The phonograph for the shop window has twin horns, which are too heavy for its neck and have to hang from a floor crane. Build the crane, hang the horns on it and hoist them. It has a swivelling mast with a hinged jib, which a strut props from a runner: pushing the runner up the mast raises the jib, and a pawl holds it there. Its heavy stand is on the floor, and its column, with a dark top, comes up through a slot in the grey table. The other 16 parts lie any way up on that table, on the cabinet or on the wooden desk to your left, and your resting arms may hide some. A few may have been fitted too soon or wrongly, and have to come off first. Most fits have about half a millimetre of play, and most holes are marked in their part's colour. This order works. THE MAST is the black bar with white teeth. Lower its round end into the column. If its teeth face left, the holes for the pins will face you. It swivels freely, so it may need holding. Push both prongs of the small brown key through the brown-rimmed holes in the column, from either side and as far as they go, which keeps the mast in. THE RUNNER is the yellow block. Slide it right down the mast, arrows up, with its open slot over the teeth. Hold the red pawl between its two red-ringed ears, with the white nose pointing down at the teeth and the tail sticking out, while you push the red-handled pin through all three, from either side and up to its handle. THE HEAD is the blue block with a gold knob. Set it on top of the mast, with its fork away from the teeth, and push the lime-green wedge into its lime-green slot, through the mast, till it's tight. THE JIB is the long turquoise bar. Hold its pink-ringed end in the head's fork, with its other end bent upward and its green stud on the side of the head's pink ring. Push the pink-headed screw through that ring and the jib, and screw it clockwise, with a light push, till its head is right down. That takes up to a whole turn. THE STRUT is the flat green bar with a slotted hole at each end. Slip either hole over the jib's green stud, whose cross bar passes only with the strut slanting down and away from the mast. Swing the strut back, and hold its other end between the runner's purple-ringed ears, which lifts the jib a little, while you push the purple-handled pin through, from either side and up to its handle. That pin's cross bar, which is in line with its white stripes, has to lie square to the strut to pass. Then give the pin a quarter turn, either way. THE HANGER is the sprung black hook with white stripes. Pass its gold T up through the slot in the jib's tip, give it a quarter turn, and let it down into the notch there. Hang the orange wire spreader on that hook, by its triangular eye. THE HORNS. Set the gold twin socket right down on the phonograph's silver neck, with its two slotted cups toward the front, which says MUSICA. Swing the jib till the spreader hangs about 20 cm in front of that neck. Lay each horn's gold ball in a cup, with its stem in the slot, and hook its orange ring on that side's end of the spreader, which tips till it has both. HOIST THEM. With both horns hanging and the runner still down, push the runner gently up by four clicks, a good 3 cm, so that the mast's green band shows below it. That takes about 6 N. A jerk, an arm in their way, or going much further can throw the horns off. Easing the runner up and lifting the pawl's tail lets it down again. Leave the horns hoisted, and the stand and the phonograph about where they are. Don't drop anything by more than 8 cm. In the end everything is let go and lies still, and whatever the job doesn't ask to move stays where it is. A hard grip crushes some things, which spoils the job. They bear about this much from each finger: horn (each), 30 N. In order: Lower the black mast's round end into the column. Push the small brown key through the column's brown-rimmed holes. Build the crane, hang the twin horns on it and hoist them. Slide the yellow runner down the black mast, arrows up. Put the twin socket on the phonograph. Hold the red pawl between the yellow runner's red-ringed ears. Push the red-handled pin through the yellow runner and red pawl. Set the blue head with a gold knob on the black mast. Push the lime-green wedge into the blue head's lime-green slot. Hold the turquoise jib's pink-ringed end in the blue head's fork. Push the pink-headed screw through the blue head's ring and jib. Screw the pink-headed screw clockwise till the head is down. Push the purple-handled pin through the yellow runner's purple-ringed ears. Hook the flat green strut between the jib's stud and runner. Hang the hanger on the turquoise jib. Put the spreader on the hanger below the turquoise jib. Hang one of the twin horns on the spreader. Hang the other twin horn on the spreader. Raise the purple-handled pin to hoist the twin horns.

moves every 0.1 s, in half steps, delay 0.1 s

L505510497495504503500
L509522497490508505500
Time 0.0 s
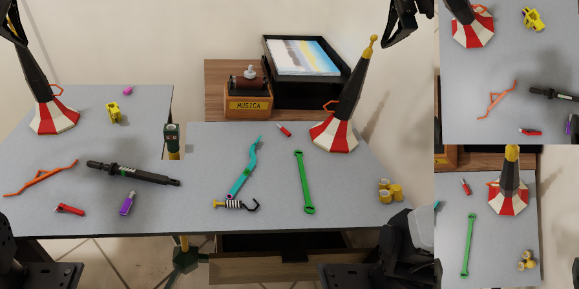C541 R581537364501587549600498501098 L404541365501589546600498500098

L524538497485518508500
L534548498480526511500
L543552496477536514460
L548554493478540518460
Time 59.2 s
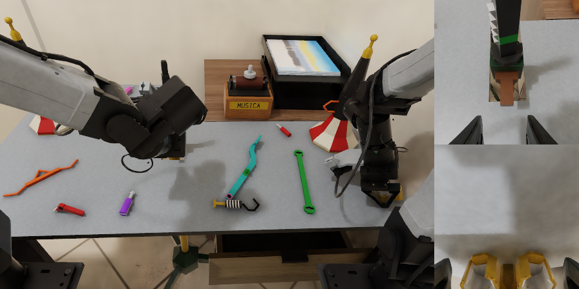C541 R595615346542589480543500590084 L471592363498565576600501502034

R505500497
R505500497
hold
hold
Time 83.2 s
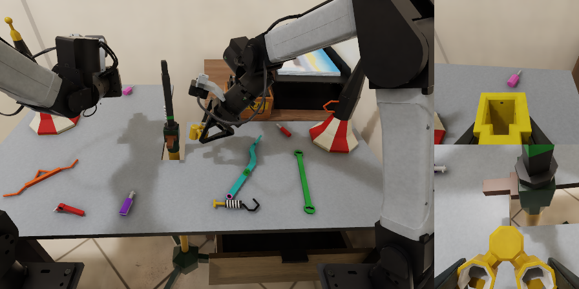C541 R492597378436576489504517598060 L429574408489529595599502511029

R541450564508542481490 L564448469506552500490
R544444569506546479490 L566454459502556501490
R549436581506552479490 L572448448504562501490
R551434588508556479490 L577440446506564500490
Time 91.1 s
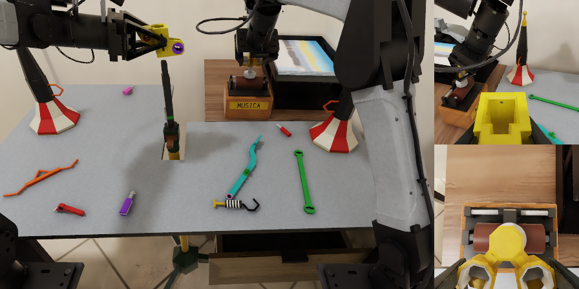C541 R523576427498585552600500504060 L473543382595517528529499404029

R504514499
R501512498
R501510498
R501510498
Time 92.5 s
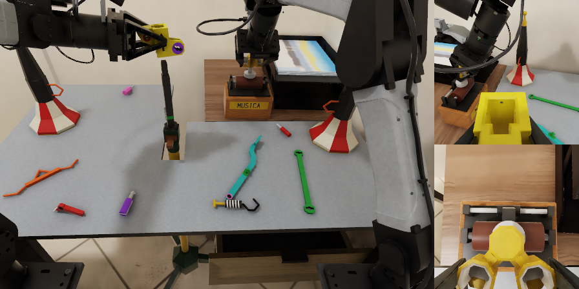C541 R523576427499586552600499504060 L473543382595517528529499404029

R499506502
hold
hold
hold
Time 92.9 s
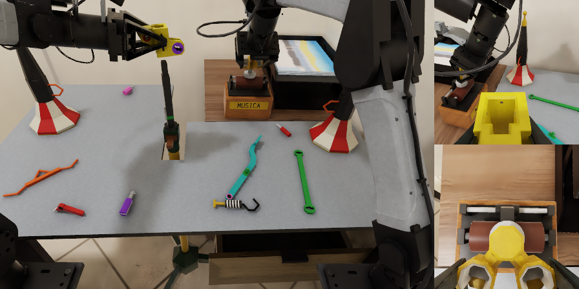C541 R523577427499586551600498504060 L473543382595517528529499404029

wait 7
R499500502
R499504502
R500512500
R500518500499500502490
R499522498
R499518498498500501490
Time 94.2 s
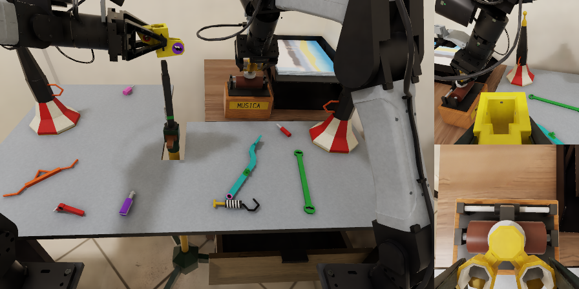C541 R524580427500586551600498504060 L473543382595517528529499404029

R499514496
R497516495
R497522495
R498528493
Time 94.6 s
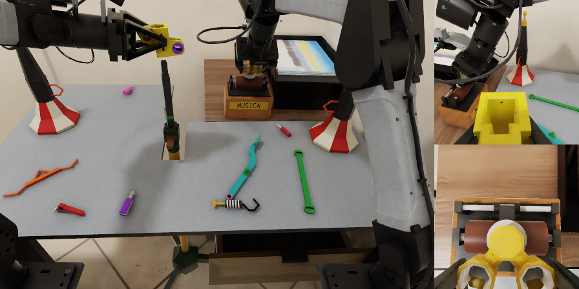C541 R524581427499586551600498504060 L473543382595517528529499404029

R500526494
R502524494
R501522496494500498490
R501524496494500498490
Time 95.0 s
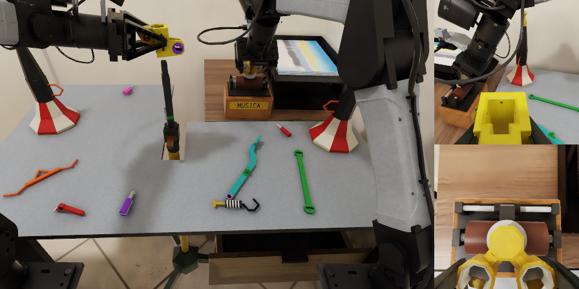C541 R524581427499586552600499504060 L473543382595517528529499404029

R501522496
R501522496
R501522496
R501522496
R501522496
R499522496
R499522496
R501522496
R501520496
R501520496
R501520496
R501522496
R501518496
R499516496
R498498499500500500490
R499480504504500501490
R499494502502500501520
R500506500498500499520
R499494496500500500517
R500472492
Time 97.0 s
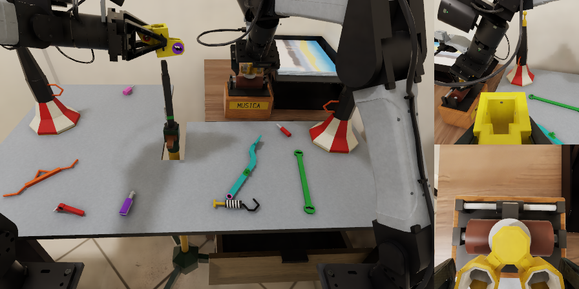C541 R523584427498587549600499505078 L473543382595517528529499404029

R499444483508502500500
R494426477510500501500
R501402463508502500500
R509374448508502500500
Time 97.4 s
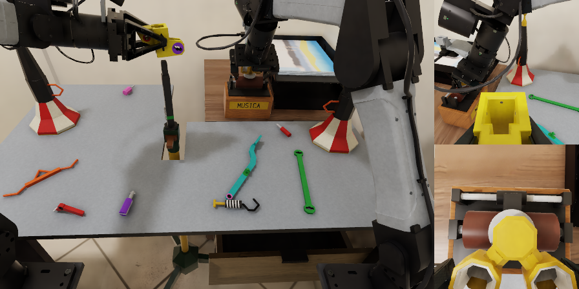C541 R523585423500589545600497506078 L473543382595517528529499404029

R510372467515504505500
R502378492525504507500
R499398502523506507500
R499416502519506506500
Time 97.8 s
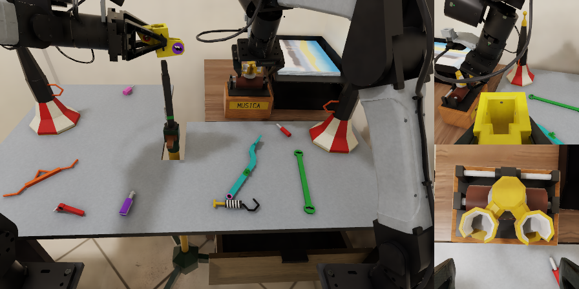C541 R524579419500590544600497506078 L473543382595517528529499404029

R499420502519506506500
R499420502519504506500
R501426502517504505500
R503442503514504502500
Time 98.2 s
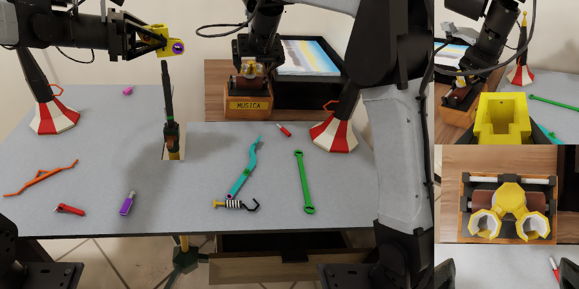C541 R523571419498587550600499505078 L473543382595517528529499404029

R504472501506502500500
hold
R502514499
R500512500
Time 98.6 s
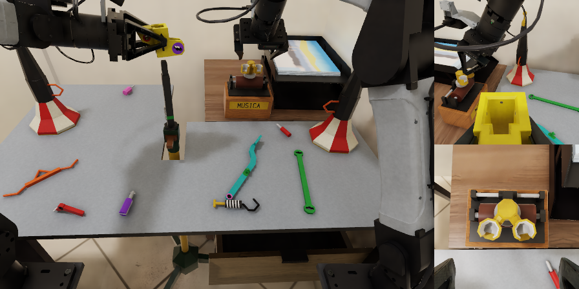C541 R524567419498585552600499504078 L473543382595517528529499404029

R500512500
R500512500
R500512500
R499512502
R500512500
R500510500
R500510500
R495514488496496501500
R490518476493490502500
R483496453494484507500
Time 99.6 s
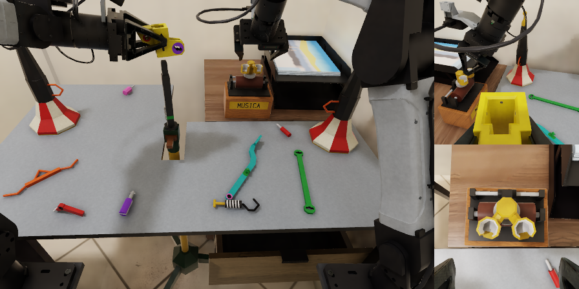C541 R524570418499587550600498504078 L473543382595517528529499404029

R473456436500478513500
R464408416509474517500
R462384403515470519500
R462388395515470519500
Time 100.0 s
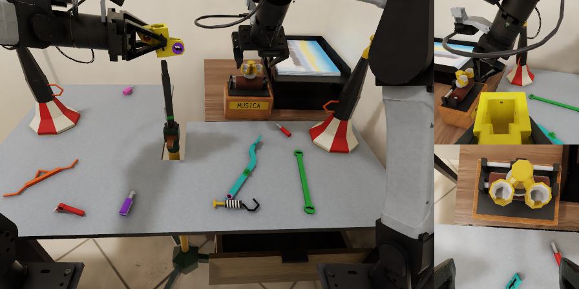C541 R520562405488586549599504516078 L473543382595517528529499404029

R465406392511470518500
R469418393510472515500
R474424390509472513500
R476416391512474514500
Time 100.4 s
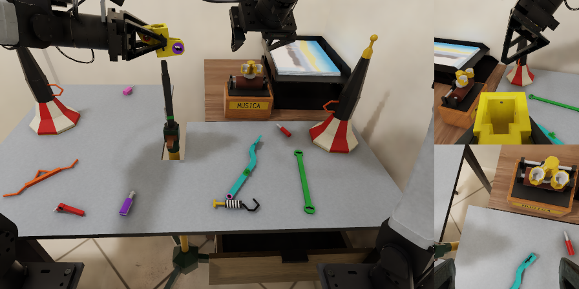C541 R515550390477582552596509528078 L473543382595517528529499404029

R479404394516474515500
R487432425511482512500
R496466459507490506500
R498496485499494502500
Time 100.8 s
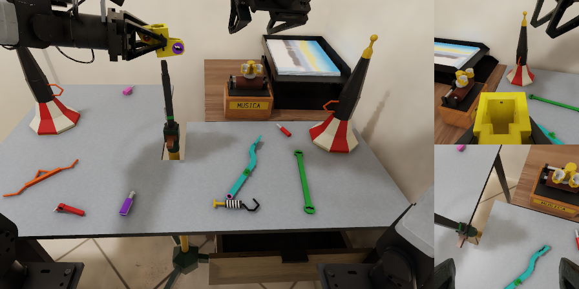C541 R513537378467576556592513537078 L473543382595517528529499404029

R499506489
R499506489
R498506491
R498504491
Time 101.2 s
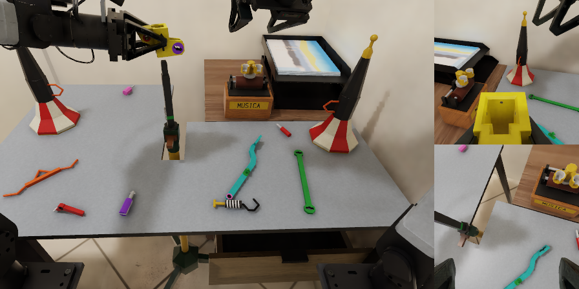C541 R513538378467576555592513538078 L473543382595517528529499404029

R500500494
R502496494
R501494496
R501494496
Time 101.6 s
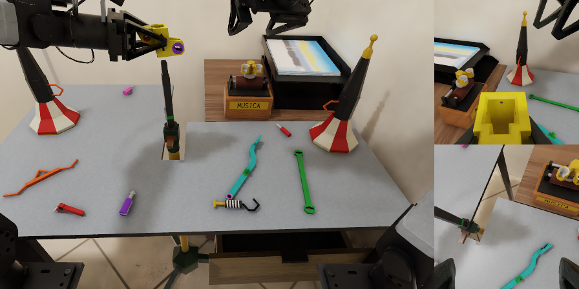C541 R512538377466577554591513539078 L473543382595517528529499404029

R501496498
hold
hold
hold
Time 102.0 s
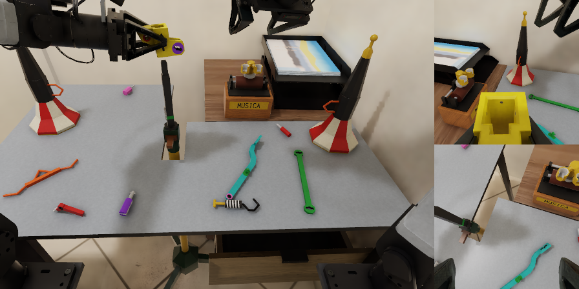C541 R513538377466577554591513539078 L473543382595517528529499404029

hold
L499496502501504502490
L499490504505506506490
L500500500503506505490
L500510494503506503490
L500514492
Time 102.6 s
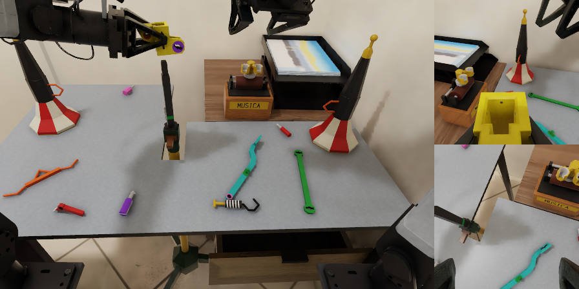C541 R513538377466577554591513539078 L473543382594519527528500404029

L500514492
L500514492
L500514494
L500514494
L500514492
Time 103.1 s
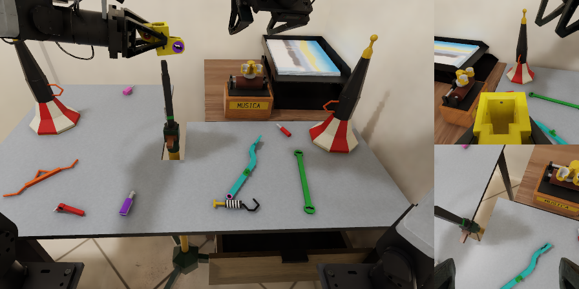C541 R513538377466577554591513539078 L473543382594519527527500404029

L500512494
L498518493
L497524495496502501490
L497526495
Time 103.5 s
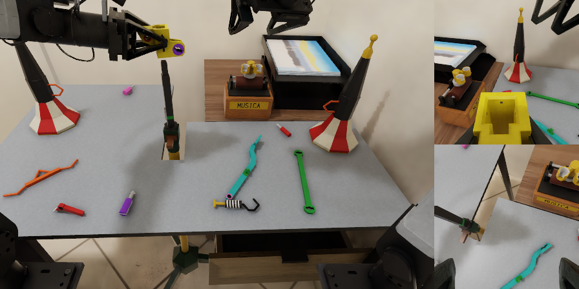C541 R513538377466577554591513539078 L473545381595520525525499403029

L498518499496500501490
L498504501500498500490
L498490506
L499490504
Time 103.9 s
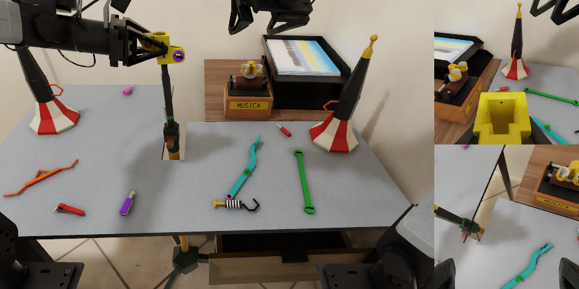C541 R513538377466577554591513539078 L473546381595520524525498403029

L498490506
L498490506
L498490506
L499490504
L499490504
L498490506
L499490504
L499490504
L499492504
L499494504
L497496503
hold
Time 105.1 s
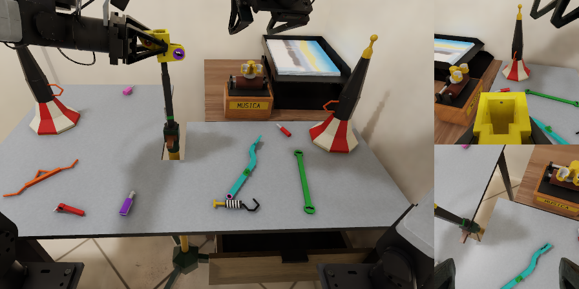C541 R513538377466577554591513539078 L473545381595520524525499403029

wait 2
L499506502
L497514503
L498522501
L500530500
L499540498
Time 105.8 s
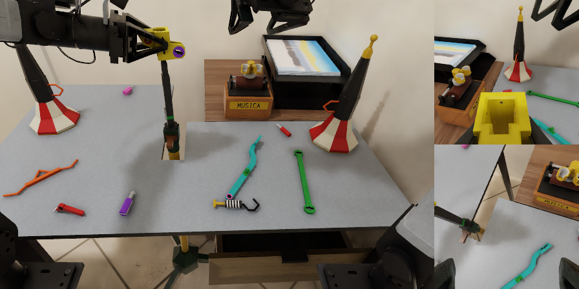C541 R513538377466577554591513539078 L473545382595518525525502403029

L499550498494500500490
L499554498493500502490
L499554496491500502490
L499552496491500502490
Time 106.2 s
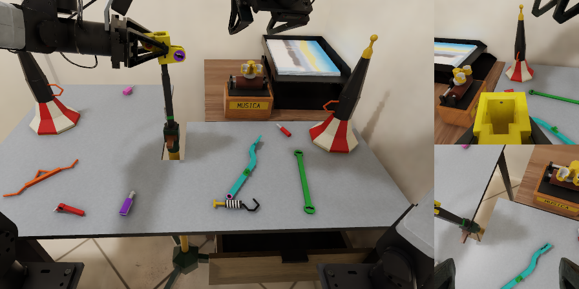C541 R513538377466577554591513539078 L473548382595518525525503403029

L499550496493500502490
L499546496491500502490
L499544496491500502490
L499546496493500502490
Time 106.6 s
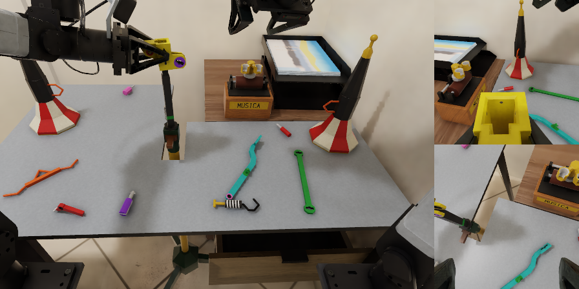C541 R513538377466577554591513539078 L473551382595518526525503403029

L499544496493500502490
L500540494491500502490
L500534494493502502490
L500530494493502502490
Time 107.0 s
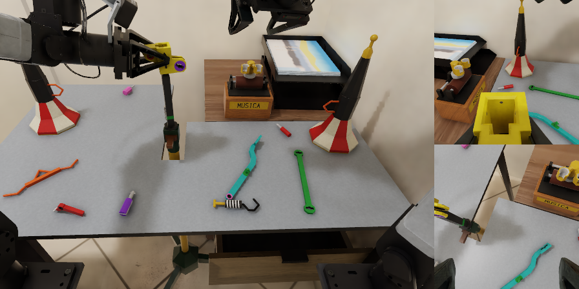C541 R513538377466577554591513539078 L473552382595518526526502403029

L500530494494502500490
L500528494494502500490
L500524494494502500490
L500514494
